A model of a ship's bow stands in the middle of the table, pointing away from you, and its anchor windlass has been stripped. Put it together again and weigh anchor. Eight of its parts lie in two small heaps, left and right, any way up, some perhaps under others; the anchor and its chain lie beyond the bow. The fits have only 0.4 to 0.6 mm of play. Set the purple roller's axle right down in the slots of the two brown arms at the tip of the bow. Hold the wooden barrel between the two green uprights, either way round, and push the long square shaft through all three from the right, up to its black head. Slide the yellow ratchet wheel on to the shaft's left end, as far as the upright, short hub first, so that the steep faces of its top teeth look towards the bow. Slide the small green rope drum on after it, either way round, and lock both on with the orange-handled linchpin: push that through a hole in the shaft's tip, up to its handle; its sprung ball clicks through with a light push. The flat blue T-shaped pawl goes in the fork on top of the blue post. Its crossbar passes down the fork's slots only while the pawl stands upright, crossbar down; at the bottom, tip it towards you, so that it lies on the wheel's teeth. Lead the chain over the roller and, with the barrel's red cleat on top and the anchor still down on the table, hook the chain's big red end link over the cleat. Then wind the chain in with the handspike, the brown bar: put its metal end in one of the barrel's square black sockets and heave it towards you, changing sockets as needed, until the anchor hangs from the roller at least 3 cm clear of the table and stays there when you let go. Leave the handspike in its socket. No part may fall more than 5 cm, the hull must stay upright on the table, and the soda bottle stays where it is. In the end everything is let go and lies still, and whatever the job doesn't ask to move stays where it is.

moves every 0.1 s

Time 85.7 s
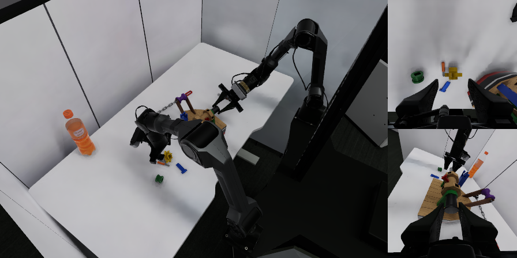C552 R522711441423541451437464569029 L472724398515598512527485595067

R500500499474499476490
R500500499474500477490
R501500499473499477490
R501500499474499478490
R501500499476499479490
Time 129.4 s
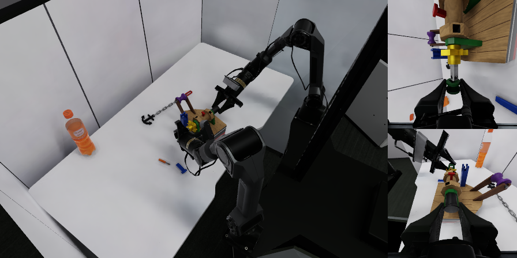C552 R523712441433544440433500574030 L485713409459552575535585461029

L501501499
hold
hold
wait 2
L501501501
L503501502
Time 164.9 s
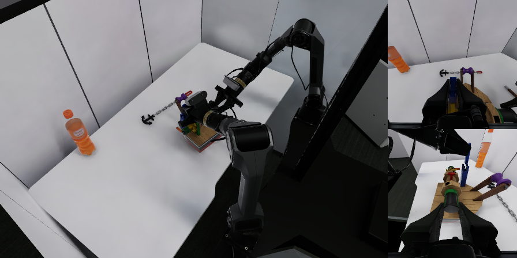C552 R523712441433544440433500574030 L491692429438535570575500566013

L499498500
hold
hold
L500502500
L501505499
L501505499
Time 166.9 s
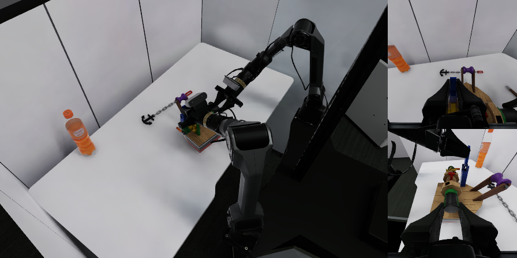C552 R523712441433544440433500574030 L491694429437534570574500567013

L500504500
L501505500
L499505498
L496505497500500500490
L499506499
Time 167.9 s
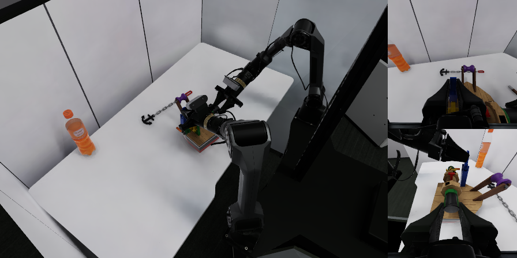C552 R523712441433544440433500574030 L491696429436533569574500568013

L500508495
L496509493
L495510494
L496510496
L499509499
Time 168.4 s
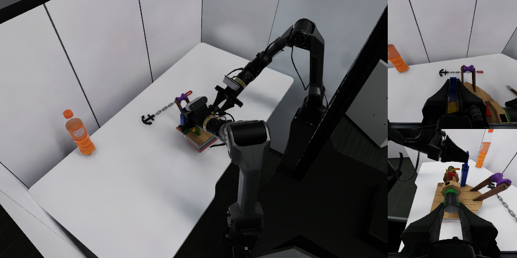C552 R523712441433544440433500574030 L491697429437531571575500566013

L502510500497499499490
L503508501
L504507500
L505508500
L503507499
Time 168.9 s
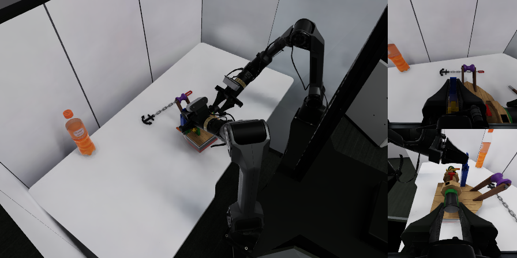C552 R523712441433544440433500574030 L491698429436531570574500568013

L500507497
L500507498
L500507497
L501507498
L501507498
L500500500500500500490
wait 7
L500500500500500500509
hold
L504501497
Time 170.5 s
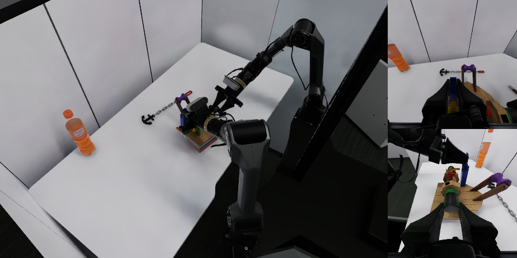C552 R523712441433544440433500574030 L491698429436531570574500568014

L508501494
L509502491
L510505489
L511507489
L510509490
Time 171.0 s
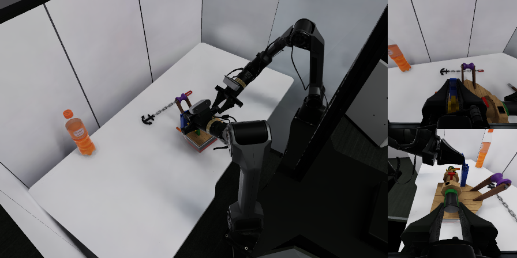C552 R523712441433544440433500574030 L493698426435529570574502567014

L508509492
L507508494
L505506495
L504505496
L503505497
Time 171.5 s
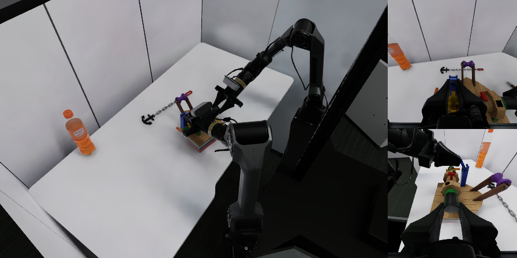C552 R523712441433544440433500574030 L494699425435530570574501567014

L503504498
L503504498
L503503498
L502503499
L501502499
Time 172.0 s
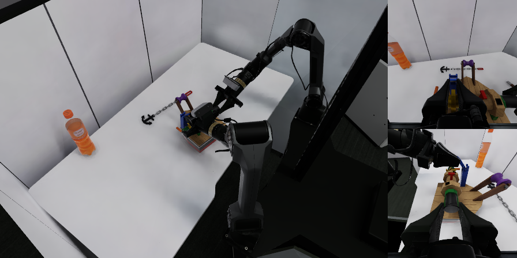C552 R523712441433544440433500574030 L495700424435530570574501568014

hold
hold
hold
hold
R500500500500500500514 L500500500500501500526
R500500500500500500514 L500500500500501500526
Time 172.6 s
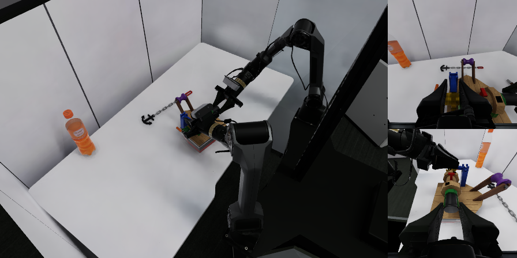C552 R523712441433544440433500574032 L495701424436531570574501568025

R500500500500500500510 L500498502500500500514
L498495503
L498494503
L499494503
L499495502
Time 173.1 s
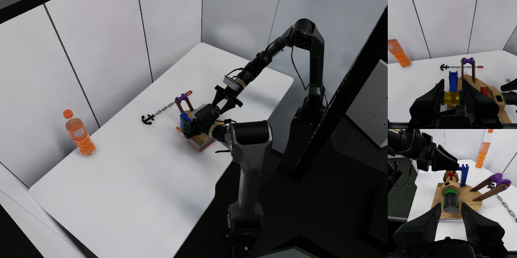C552 R523712441433544440433500574042 L495701424436532570574501568039

L499497502
R511494512501501500500 L504492495498502497500
R521487524502501500500 L510486488494504494500
R510486542508506503500 L500484494487512490500
R495490553514510506500 L487488501481518488500
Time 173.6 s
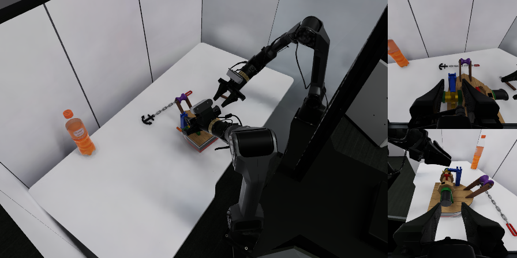C552 R525707450430544444436495577042 L496696423444542571578500562039

R477495560519515507500 L482491501479527489500
R466497568523518508500 L485489497480533492500
R463497574524521507500 L493490487484535494500
R475501554517516503500 L500492487490528498500
R477503555517516501500 L503488484495531499500
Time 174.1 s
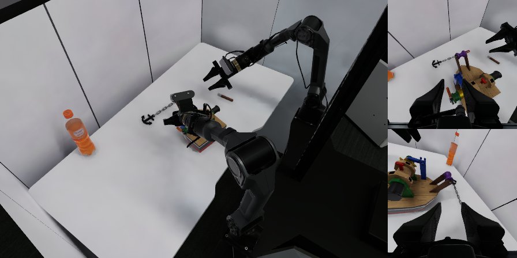C552 R513704473415546473456467583042 L490692419477562575596502527039

R477503562518519500500 L502485476499534499500
R473501575522522500500 L501483466501539500500
R478501582522525497500 L504488461504537500500
R482502585521526495500 L505494460506533499500
R491506586519527490500 L505502468505523497500
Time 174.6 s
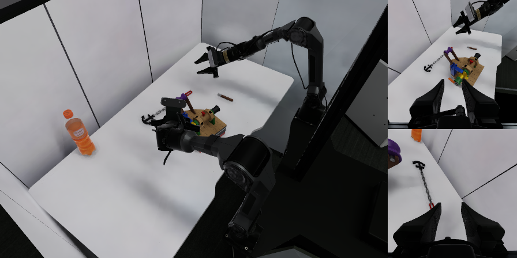C552 R502702502413548512480443580042 L488687405512560579598503482039

R497510587517528487500 L505504477505516496500
R507522584511529478500 L504503488503508496500
R514528576507528475500 L504502495502504497500
R515528553502521478500 L503501499501502497500
R515540527491511473500 L503501500501501497500
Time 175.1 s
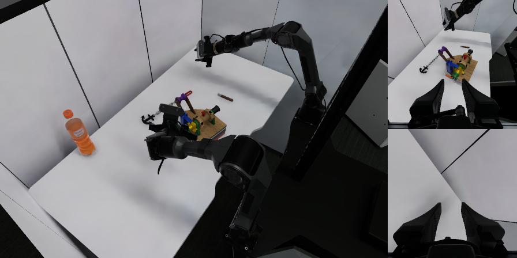C552 R503708531437562547492435575042 L489687400521558579596503473039

R513552508480505468500 L503501500501501497500
R505557478470493468500 L502501499500500497500
R500555453464483473500 L502501499
R493541434463472483500
R487528426464467491500
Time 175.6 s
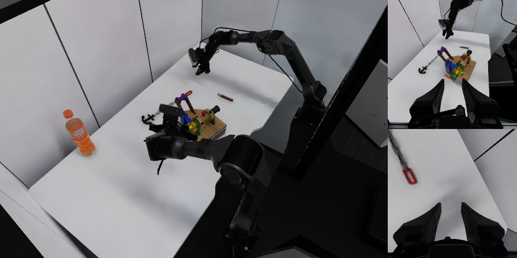C552 R502725519458591508463475589042 L489687400522557579596502472039

R486514429468465499500
R488506434471466504500
R493501451479474505500
R498499465485481504500
R502500481492489502500
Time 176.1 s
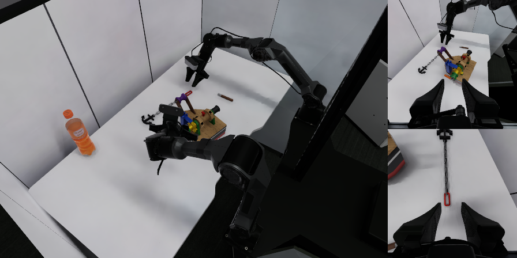C552 R495727499457584466434497575042 L489687400522557579596501472039

R504502490496494500500
R505503496497497499500
R505503497498498498500
R506504497498498498500
R506503497498498498500
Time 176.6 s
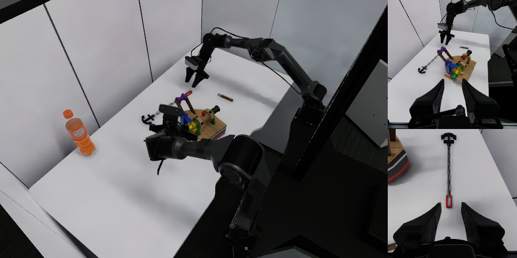C552 R495726498458583463432498574042 L489687400522557579596501472039

R505503498498498498500
R504503498
R502502499
hold
hold
hold
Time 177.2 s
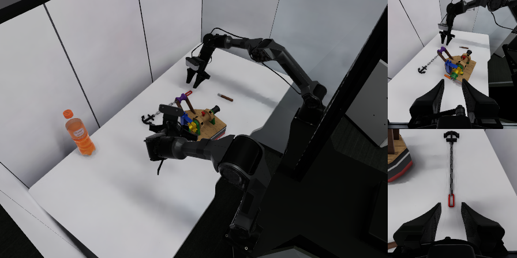C552 R497727497460583461431500573042 L489687400522557579596501472039

R492510493501501500489
R484521486501501501489
R483523487501502501493
R484523487
R489515491
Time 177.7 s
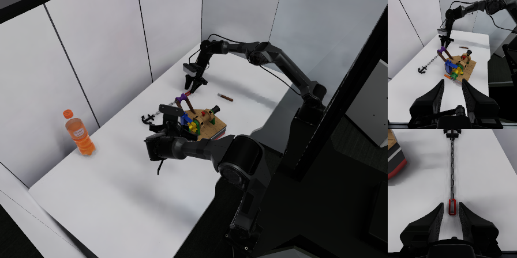C552 R494733494460583461431501572031 L489687400522557579596501472039

R492510495
R494504498
R495501499
R495500499
R495500499
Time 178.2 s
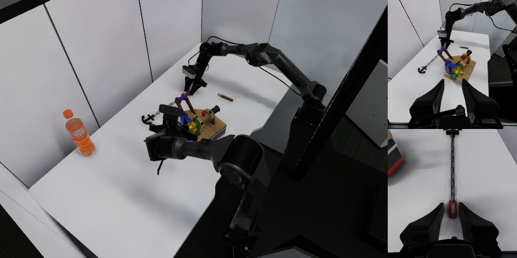C552 R493736493460583461431501573031 L489687400522557579596501472039

R495500499
R496500499
R497500499
hold
hold
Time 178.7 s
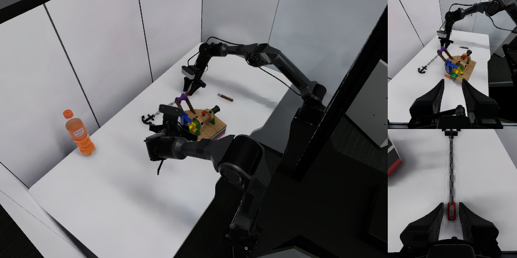C552 R492736493459583462432500573031 L489687400522557579596501472039

hold
R500501501
R500502502
R501503502
R501504502
R501505502
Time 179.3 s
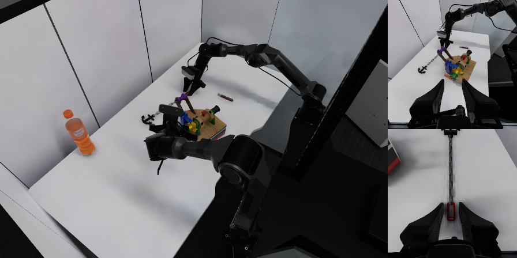C552 R492737493459583462432500573031 L489687400522557579596501472039

R501506502
R502506501
R502506501
R502504502
R503504501
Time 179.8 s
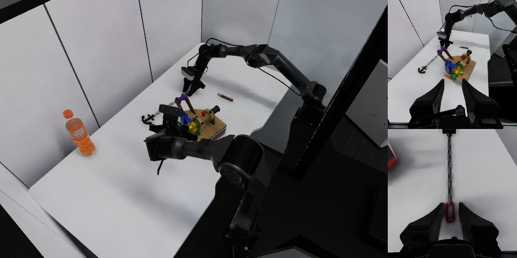C552 R491738493458583463433499574031 L489687400522557579596501472039

R503504500
R503503501
R503504501
R503504501
R503503500
R503503500
R502503499
R502503499
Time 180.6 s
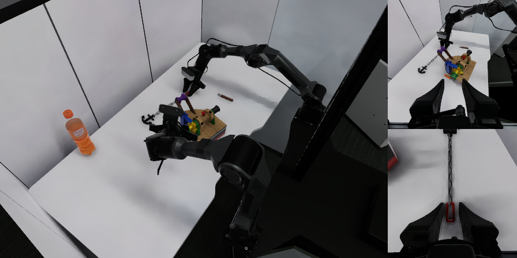C552 R491738493458583462432499573031 L489687400522557579596501472039

R500500500
hold
hold
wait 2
R500500501500500500477
R500499501500500500477
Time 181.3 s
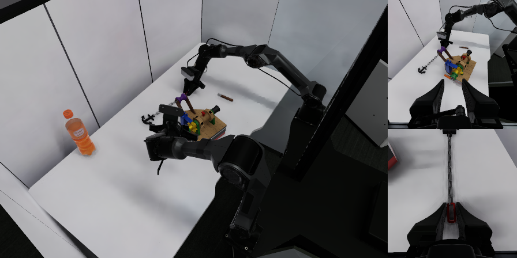C552 R491738493458582462432499573020 L489687400522557579596501472039

R501499501501500500488
R501499500501500500491
R500500500500500500491
R501500500500500500491
R498486498500505501490
R495472496500510502490
R492460494500518503490
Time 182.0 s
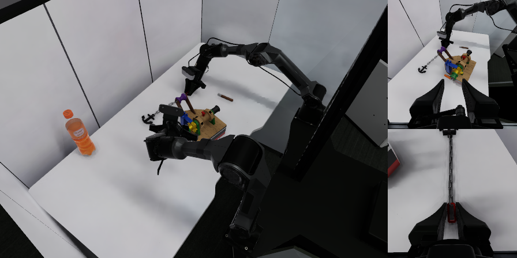C552 R492735492457583464437501577017 L489687400522557579596501472039

R485449493501524505490
R482449490500528507490
R481453489500531507490
R482457489500533507490
R482459489500534507490
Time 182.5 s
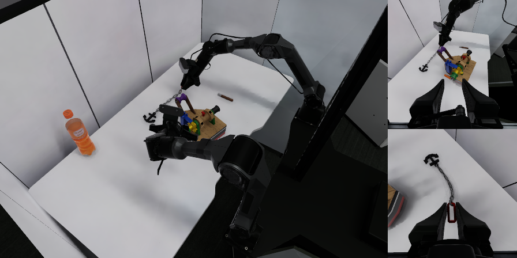C552 R487720487444581484471498596017 L489687400522557579596501472039

R482458488500533508490
R483458488500533509490
R485460486500533509490
R487462485500533509490
R489465482500533508490
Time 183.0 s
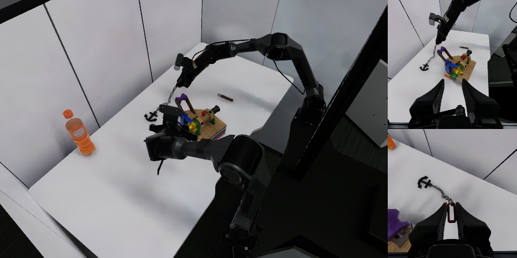C552 R482710480440579513516496599017 L489687400522557579596501472039

R491468479500533508490
R494469477499533509490
R496470476499534509490
R499473474499534508490
R502476473500533507490
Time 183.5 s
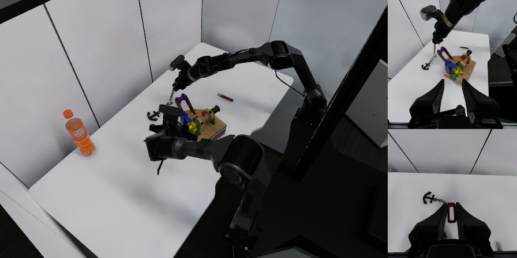C552 R480702468446574540559498581017 L489687400522557579596501472039

R509482472500526505490
R514485472500519504490
R517488474500511503490
R517490475500506502490
R520491475498503500490
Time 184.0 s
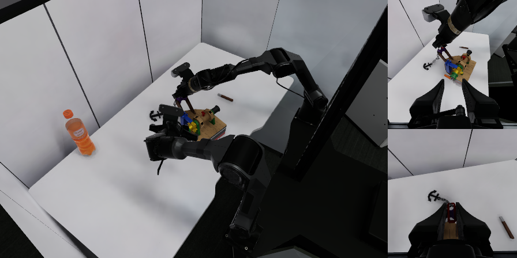C552 R485701457454573550573499568017 L489687400522557579596501472039

R522490474497501499490
R524490473496501498490
R526492471494501496490
R527493469492501495490
R527494468492501495490
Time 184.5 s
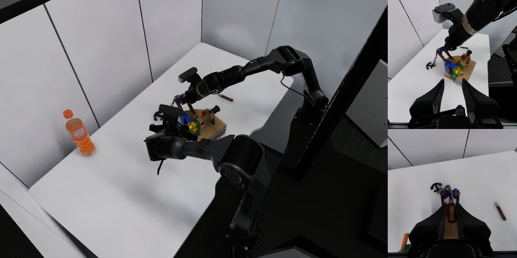C552 R494700446459578547574499567017 L489687400522557579596501472039

R527494467492500495490
R526495467492500495490
R524498471493500496490
R521499475495501497490
R516500480497501499490
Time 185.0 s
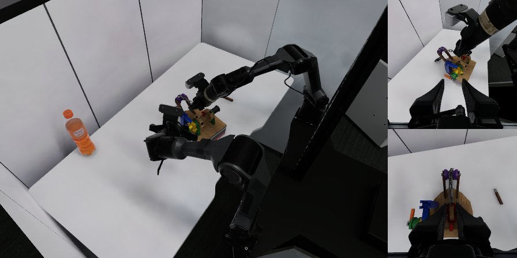C552 R503700436464584541574499568017 L489687400522557579596501472039

R513500483498500501490
R510498487
R506496490
R503494492
R501494494
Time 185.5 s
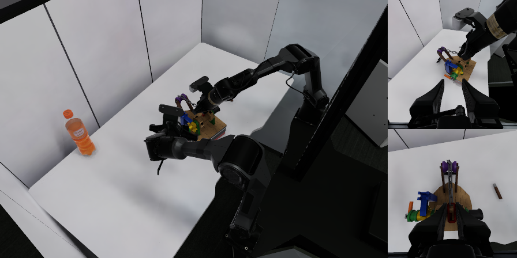C552 R506701433465584540574499567017 L489687400522557579596501472039

R501494495
R500494496
R500494496
R500495496
R500497497
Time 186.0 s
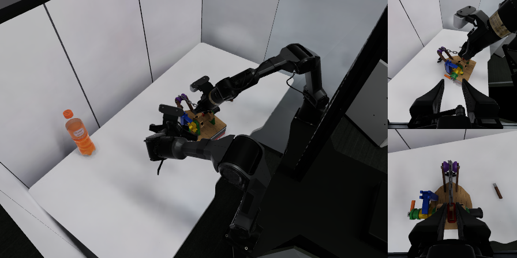C552 R507700432464584540574500567017 L489687400522557579596501472039

R499498499
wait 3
R499502500499500499490
R499504500
R499504500
R499504500
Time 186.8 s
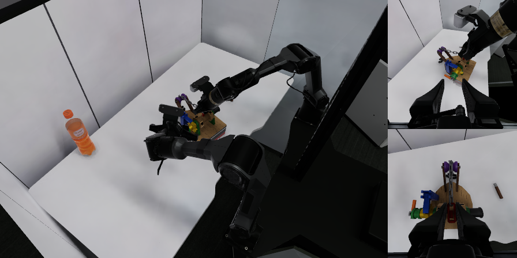C552 R507700432463584540574501567017 L489687400522557579596501472039

R500504500
R500504500
R500503500
R500503501
R500502500
hold
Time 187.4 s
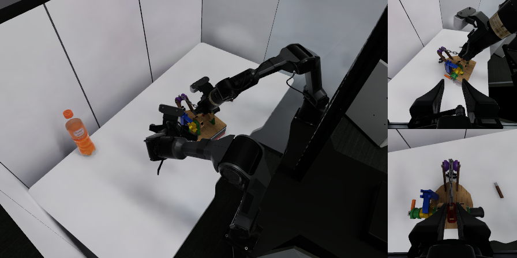C552 R507701431464585539574500567017 L489687400522557579596501472039

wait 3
R500503500
R500506500
R500508500
R501510501
R502512502
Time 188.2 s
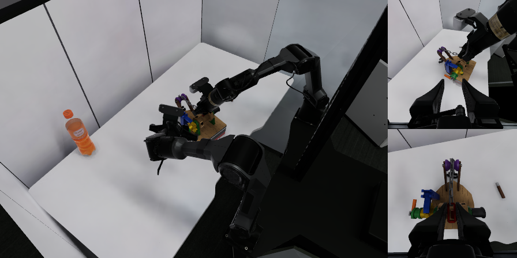C552 R506701431463585538574501567017 L489687400522557579596501472039

R500500500
R500500500500500500490
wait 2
R501502501
R504500502500500498490
R506498503
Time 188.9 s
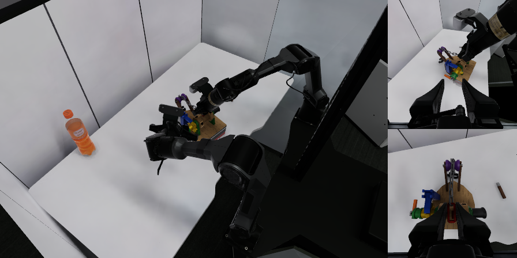C552 R506701431463585538574502568017 L489687400522557579596501472039

R506498503501500497490
R506499503
R505498503
R505498503
R505498502
R505498503
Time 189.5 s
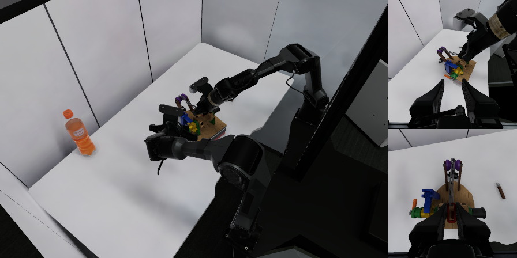C552 R506701431463585538573501568017 L489687400522557579596501472039

R505498503
R504498502
R503499501
hold
hold
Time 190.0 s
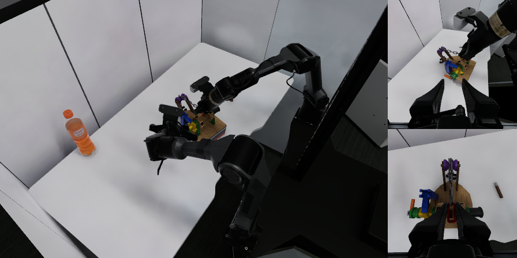C552 R507701432465585538574500568017 L489687400522557579596501472039

hold
hold
hold
hold
hold
hold
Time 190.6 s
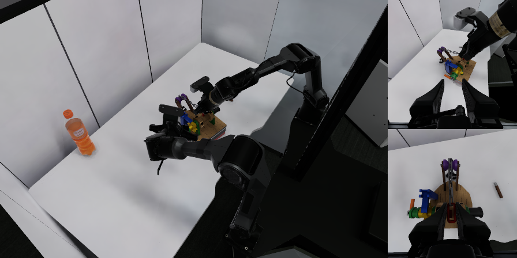C552 R507701432465585538574500568017 L489687400522557579596501472039

hold
hold
hold
hold
hold
R500500499
R500500497
R500500497
R500500498
R500500497
R500500497
R500500497
R500500498
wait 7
R499503500
R498505501
R498508501
R498508501
